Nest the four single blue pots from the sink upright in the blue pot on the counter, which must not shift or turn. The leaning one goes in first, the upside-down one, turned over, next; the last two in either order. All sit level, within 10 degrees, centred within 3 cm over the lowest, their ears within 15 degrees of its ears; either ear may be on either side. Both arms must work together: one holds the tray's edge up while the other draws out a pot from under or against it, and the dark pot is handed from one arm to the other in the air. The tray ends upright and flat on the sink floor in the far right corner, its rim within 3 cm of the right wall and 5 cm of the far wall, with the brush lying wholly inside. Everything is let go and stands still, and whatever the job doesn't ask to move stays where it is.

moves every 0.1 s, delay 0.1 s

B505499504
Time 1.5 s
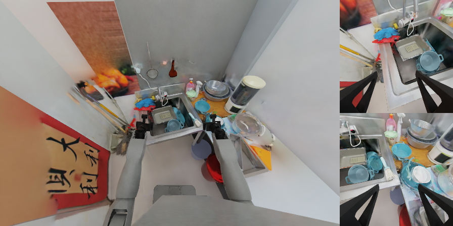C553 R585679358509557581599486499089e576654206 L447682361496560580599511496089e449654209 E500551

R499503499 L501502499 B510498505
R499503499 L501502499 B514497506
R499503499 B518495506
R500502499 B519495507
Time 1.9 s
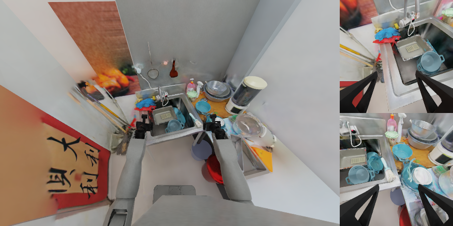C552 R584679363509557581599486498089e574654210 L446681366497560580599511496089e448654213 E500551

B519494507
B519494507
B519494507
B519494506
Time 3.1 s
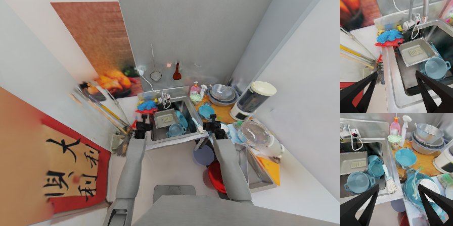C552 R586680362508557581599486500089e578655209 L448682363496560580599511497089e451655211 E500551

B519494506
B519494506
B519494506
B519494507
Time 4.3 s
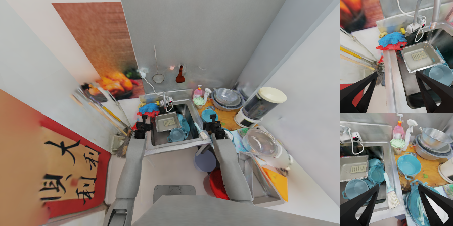C552 R586678365508557582599486500089e579653213 L448681365495560580599511498089e452654213 E500551

B519494507
B520494506
B520494506
B520494506
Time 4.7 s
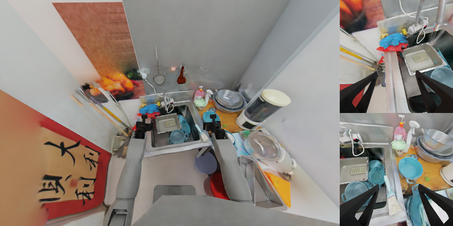C552 R588678363508557581599486500089e579653211 L449680364496560580599511497089e453653212 E500551

B519494507
B519494507
B519494507
B519494507
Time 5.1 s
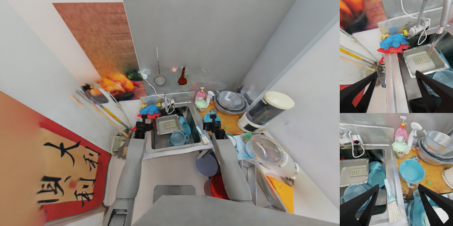C551 R586677367507557582599486501089e579652214 L448680367495560580599511498089e453653215 E500551

B519494506
B519494506
B519494506
B519494506
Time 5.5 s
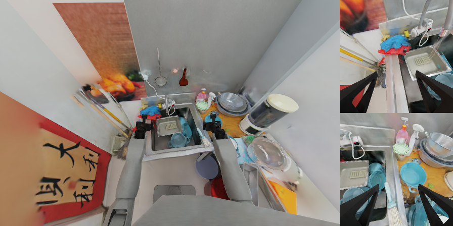C552 R586675367507557582599486501089e580650214 L448678366494560580599511499089e454650214 E500551

B519495506
B519495507
B519495507
B519494507
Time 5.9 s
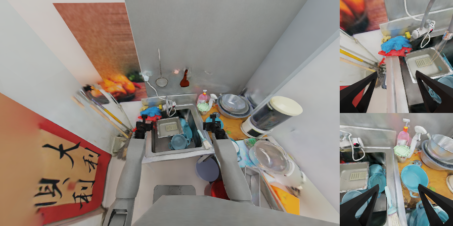C552 R586677363508557581599486500089e578652210 L447679363495560580599511498089e451652211 E500551

B519494507
B519494506
B519494506
B519494506
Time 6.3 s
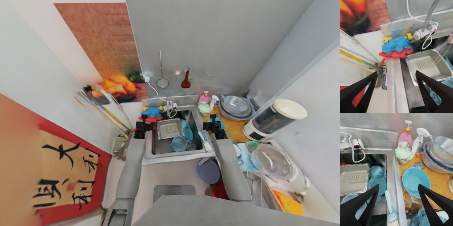C552 R585678364508557581599486500089e577654212 L447681365495560580599511497089e451654213 E500551

B519494506
B519494507
B519494507
B519494507
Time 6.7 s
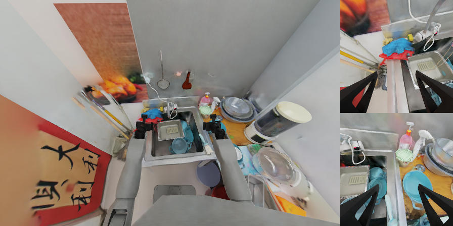C552 R585677362509557581599486499089e576653210 L447680364496560580599511497089e450653212 E500551

B519494507
B518494506
B518494506
B518494506
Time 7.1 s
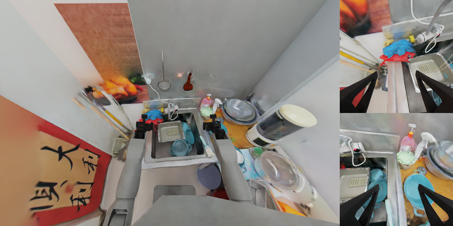C552 R586678362508557581599486500089e578653210 L448680364496560580599511497089e451653211 E500551

B519495506
B519495507
B519495507
B519494507
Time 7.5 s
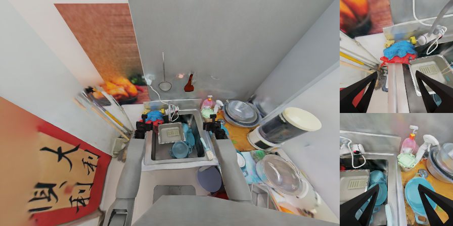C551 R585674366508557582599486500089e578649214 L447676366495560580599511498089e452649214 E500551

B519494507
B519494506
B519494506
B519494506
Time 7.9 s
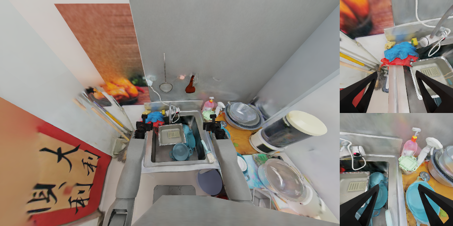C552 R583676362508557582599486500089e576651210 L445678362495560580599511498089e449651210 E500551

B519494507
B519494507
B519494507
B519495506
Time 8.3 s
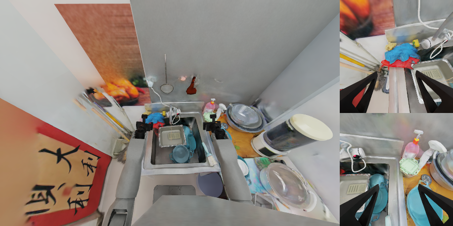C552 R586679360508557581599486500089e578654208 L448681362496560580599511497089e452654210 E500551

B519495506
B519495506
B519495507
B519495507
